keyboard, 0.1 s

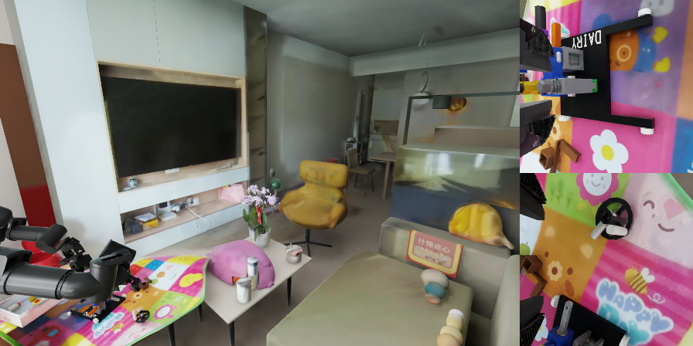R -662 877 1028, -4 93 37, -100 -4 -2, 82. L -888 893 1108, 48 87 -13, 28 -2 96, 33. Camera 1021, 0 24 97, 100 0 0

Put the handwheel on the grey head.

R> d4 f7 s4 i1 q1 x1
